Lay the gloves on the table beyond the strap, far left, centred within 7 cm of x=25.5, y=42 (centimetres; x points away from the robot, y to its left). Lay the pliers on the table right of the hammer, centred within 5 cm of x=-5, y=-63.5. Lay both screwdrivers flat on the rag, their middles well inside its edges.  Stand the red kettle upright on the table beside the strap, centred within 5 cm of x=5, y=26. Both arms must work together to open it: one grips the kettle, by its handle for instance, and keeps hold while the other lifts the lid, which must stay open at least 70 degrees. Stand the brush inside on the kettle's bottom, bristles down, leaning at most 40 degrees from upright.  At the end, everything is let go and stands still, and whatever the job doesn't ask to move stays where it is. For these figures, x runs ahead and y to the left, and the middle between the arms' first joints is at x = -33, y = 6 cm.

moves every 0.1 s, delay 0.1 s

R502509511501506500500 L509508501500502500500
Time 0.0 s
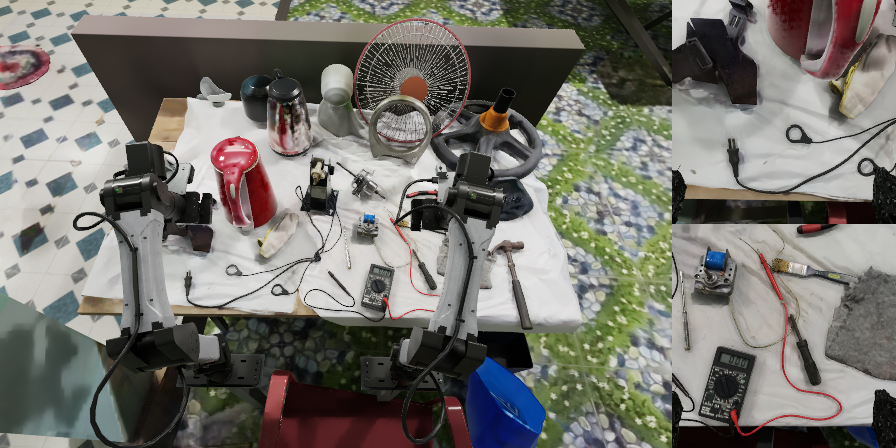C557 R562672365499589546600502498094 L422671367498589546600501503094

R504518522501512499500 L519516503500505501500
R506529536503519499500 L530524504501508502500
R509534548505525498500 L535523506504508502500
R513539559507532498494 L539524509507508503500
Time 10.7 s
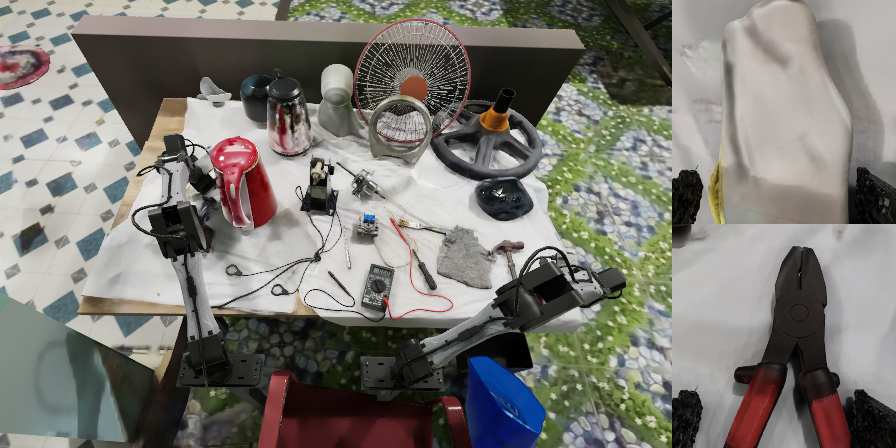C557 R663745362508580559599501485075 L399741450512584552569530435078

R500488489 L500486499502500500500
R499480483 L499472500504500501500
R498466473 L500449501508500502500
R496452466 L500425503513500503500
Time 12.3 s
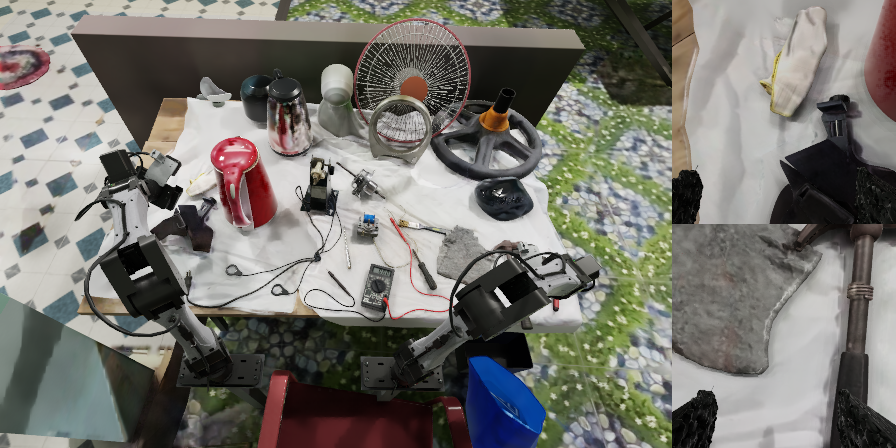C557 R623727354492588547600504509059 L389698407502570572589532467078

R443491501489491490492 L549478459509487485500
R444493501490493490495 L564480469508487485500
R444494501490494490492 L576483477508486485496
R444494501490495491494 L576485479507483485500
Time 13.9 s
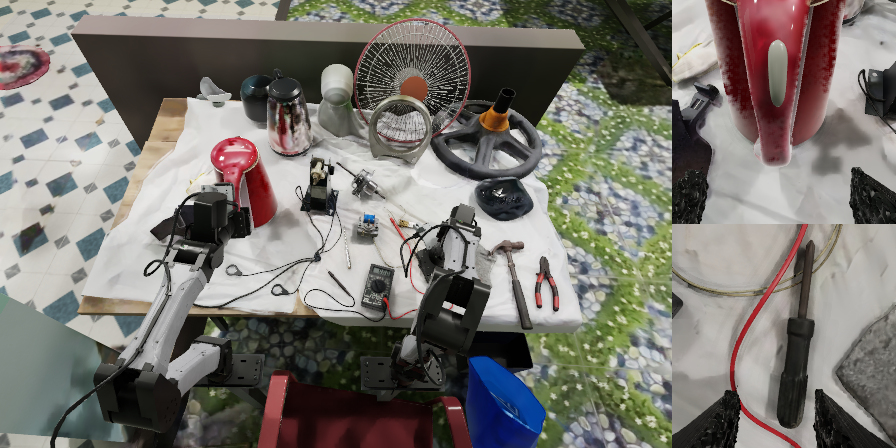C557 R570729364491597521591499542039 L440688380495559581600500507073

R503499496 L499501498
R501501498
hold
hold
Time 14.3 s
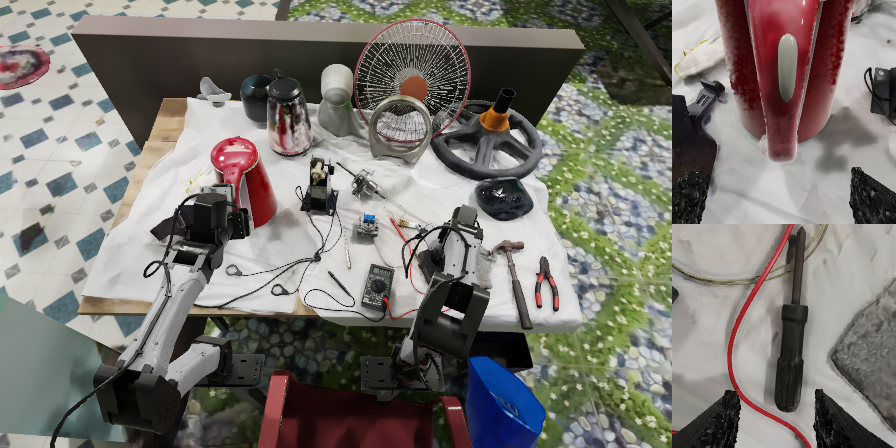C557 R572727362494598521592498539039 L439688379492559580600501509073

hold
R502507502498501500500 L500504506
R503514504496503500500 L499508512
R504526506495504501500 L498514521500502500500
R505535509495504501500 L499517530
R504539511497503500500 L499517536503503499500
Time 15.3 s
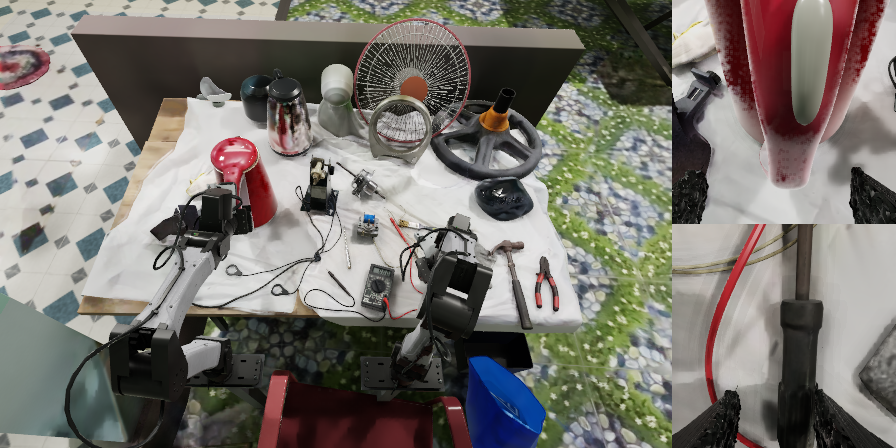C557 R573741361492599512594503534039 L437700388490564576599502511073

R500521514503499499500 L503501525506504499500
R499514511503499499500 L503497519506504500500
R499509511 L503496515505504500500
R499506509502499499462 L503495512505504500500
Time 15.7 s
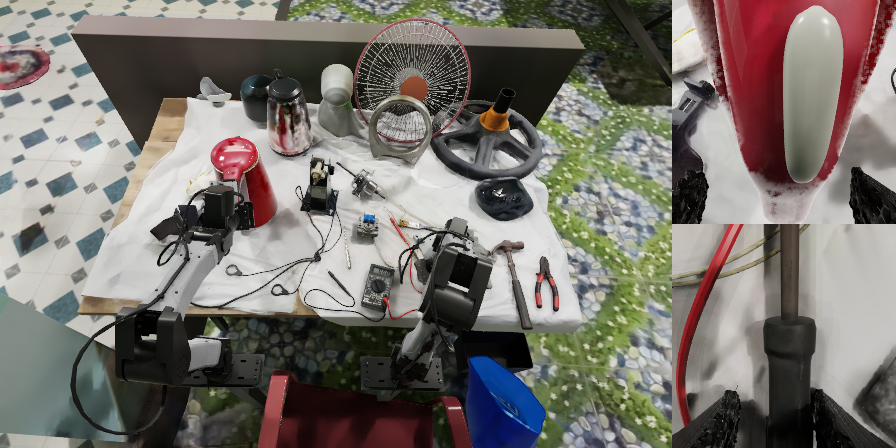C557 R573746363493599513594502533039 L437702393491563577599501511073

R499506509502499500462 L503497511504504500500
R498506508501498500480 L503498510503504500500
R498506507501498500479 L503498510503504500500
R498506507501498500479 L503499508502503499500
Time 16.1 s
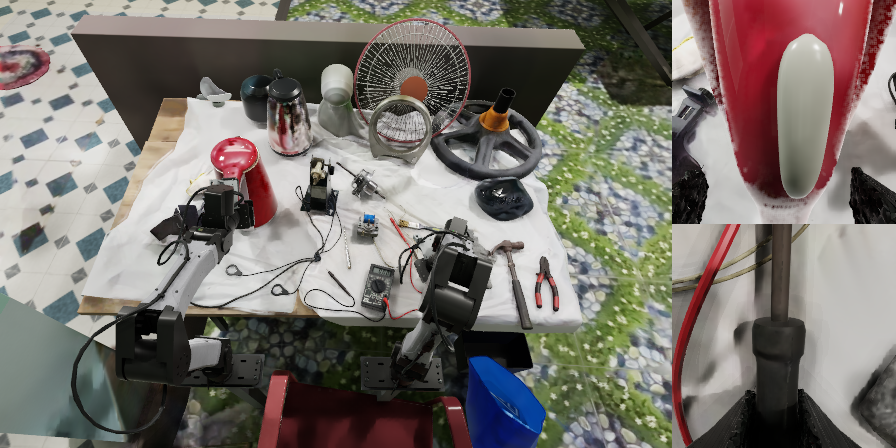C557 R574746363494599514595501533022 L437701394491561579599501510073

R498493507 L502498506
R498480507 L502497503
R501463507 L501498502501501500460
R505448508 L500498501501500500460
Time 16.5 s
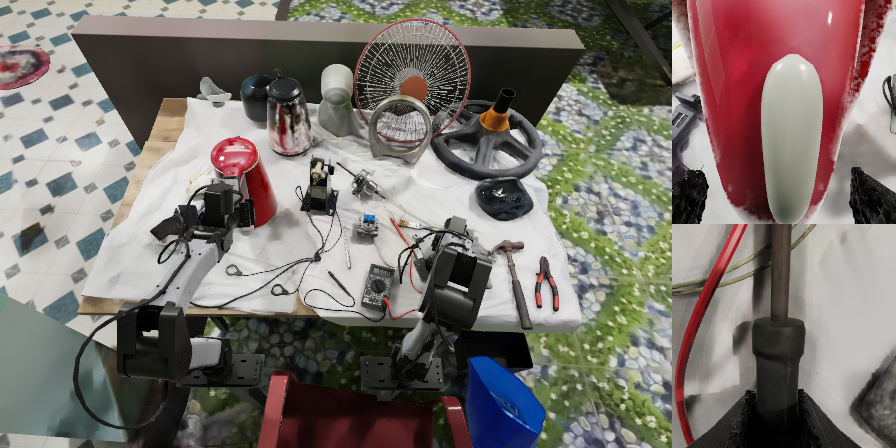C557 R573745364494599514594501533022 L438701396494560580600500507063

R519447510 L500499500500500500460
R529454510 L500500500500500500467
R546472510 L500500500500500500474
R555488512498497502490 L500500500500500500474
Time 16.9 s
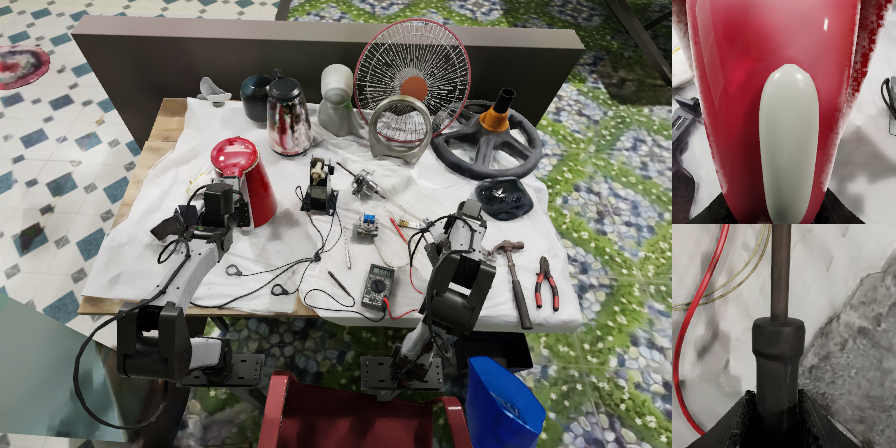C557 R579733369496598518595498532022 L438701396494559580600500507028

R559502514496496503490 L500500500500500500474
R558504516497494503490
R548507516499493503490
R539510514500493503490
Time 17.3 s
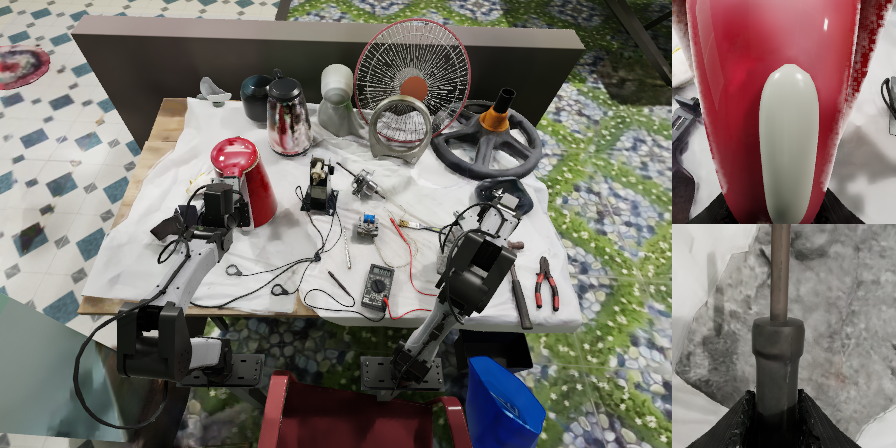C557 R603732375497599515596498529022 L438701396494559580600500507028

R520520507500494504490
R508526504500495504490
R501526503501495503490
R500526504503496502490
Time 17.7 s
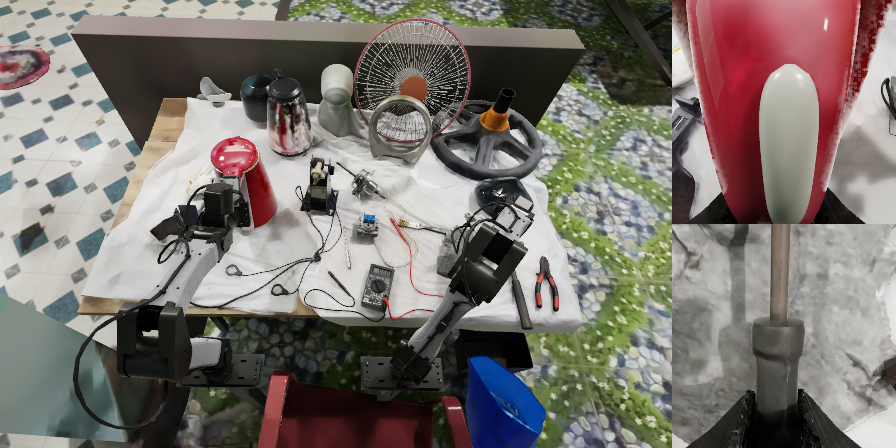C557 R610739376495599513595500531022 L438701396494559580600500507028

R500522504503497502490
R501518504503497502490
R502511505503497501490
R501506504503497501490
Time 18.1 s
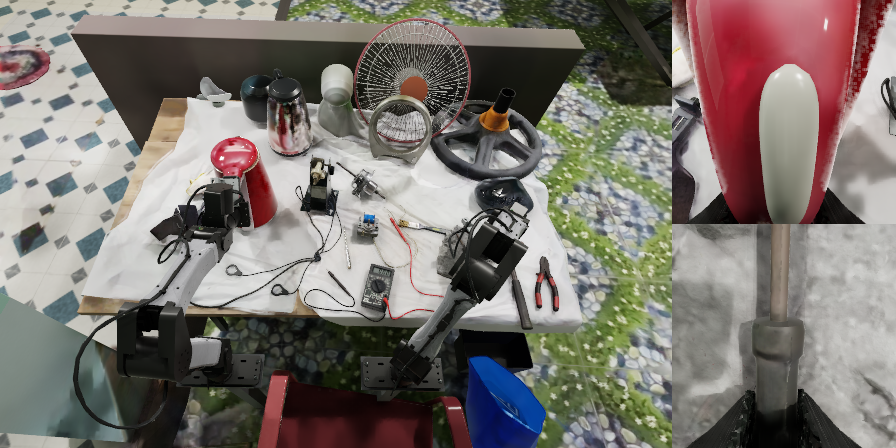C557 R610745377495599513595500532022 L438701396494559580600500507028

R500506502502497502517
R500506502502497502517
R500506501502498502515
R496506499500497503500
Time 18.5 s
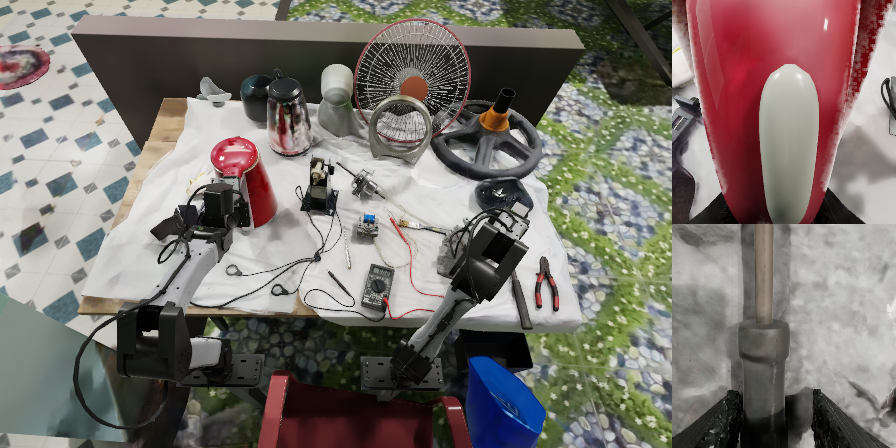C557 R612745378497599515595498532037 L438701396494559580600500507028

R496506499500498503500
R496506499500498503500
R496493499499499503500
R496479499
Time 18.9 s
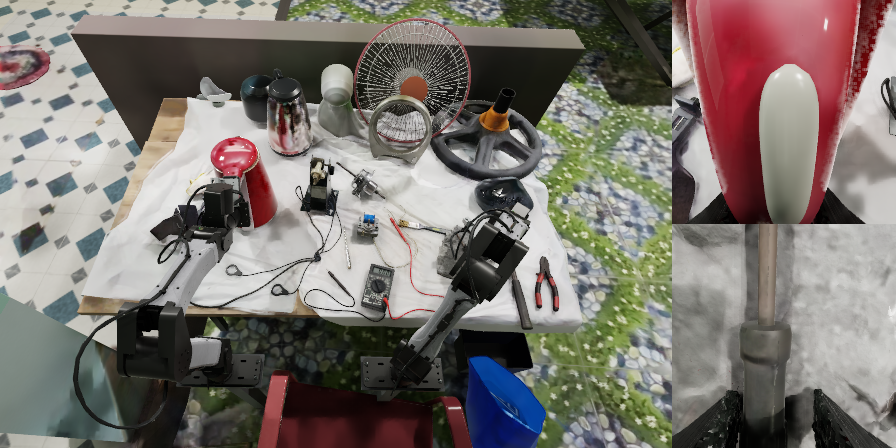C557 R612745378496599516594499534037 L438701396494559580600500507028

R495459498
R496441499
R485436499500501499500
R472437497501503499500
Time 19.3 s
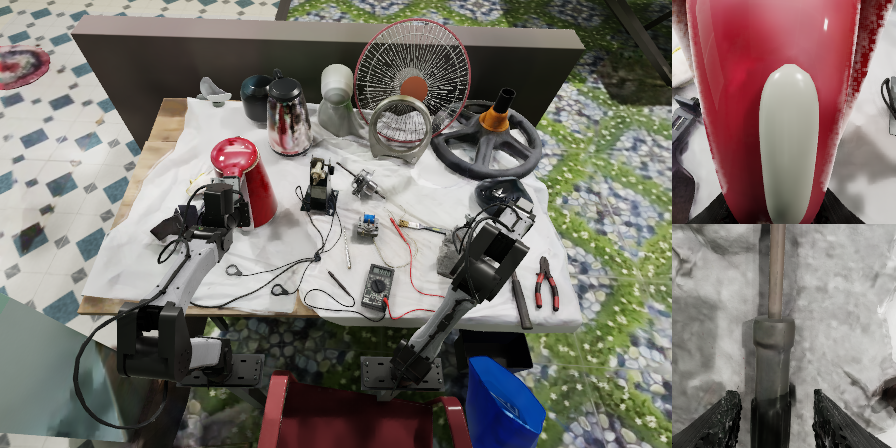C557 R611739378492599515594502535037 L438701396494559580600500507028

R447450493500505499500
R430460495501507498500
R418474492500509498500
R420481495501512497500
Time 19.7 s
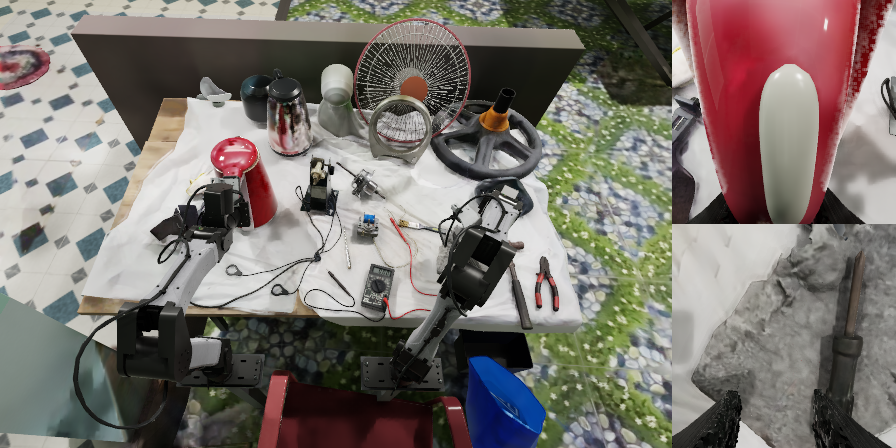C557 R593730378490599513593505536037 L438701396494559580600500507028

R427483499503514495500
R432483503505516494500
R433483505507517493500
R433483506507518493500
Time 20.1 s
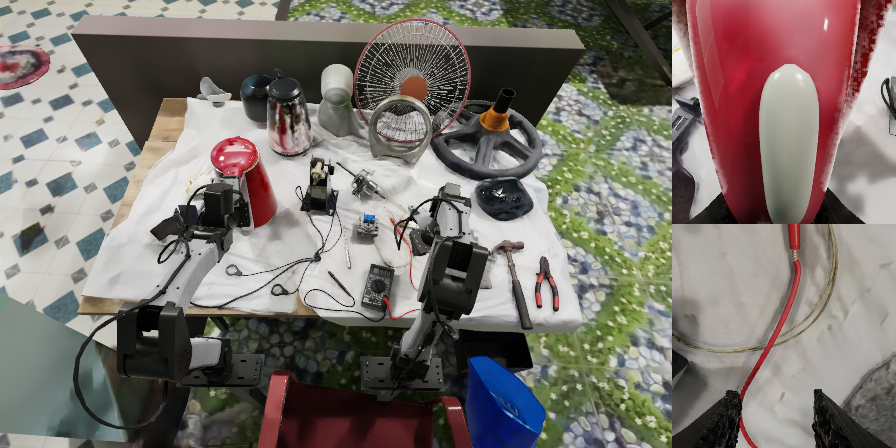C557 R564730376489599509594508533037 L438701396494559580600500507028

R432484507508518494500
R432484508508519494500
R433485508509519495500
R434485508509520496500
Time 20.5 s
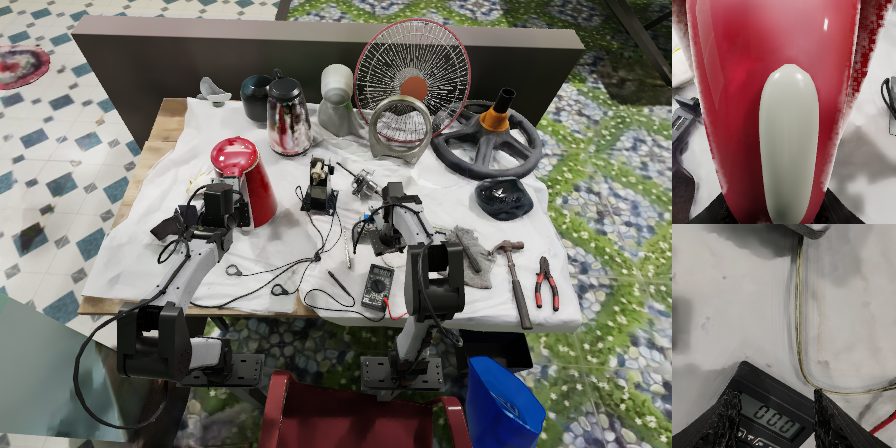C557 R540731375491599508596506529037 L438701396494559580600500507028

R444486511509519496500
R452486516509518497500
R474486518509516497500
R492484518509513497500
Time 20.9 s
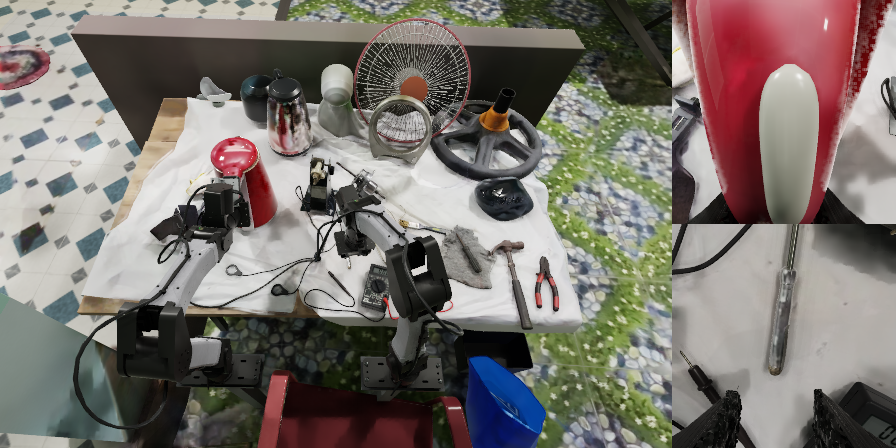C557 R516732373494599508598504520037 L438701396494559580600500507028

R502483516509510497500
R504483517509508497500
R504483516508506498500
R504483516508505498500
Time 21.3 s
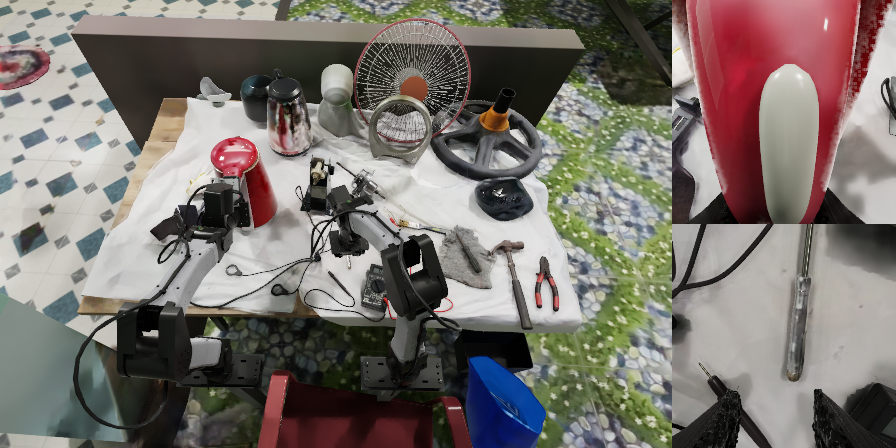C557 R514732374496599510599503515037 L438701396494559580600500507028

R503486513507504498500
R503490508505503498500
R503493504503502499500
R501494502
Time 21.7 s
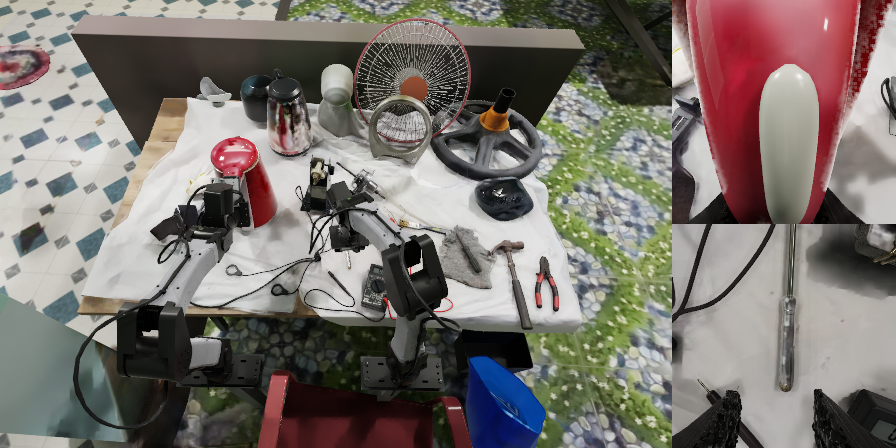C557 R515729377499599515599500511037 L438701396494559580600500507028

R500494501
R499495500
R499495500
R499496500
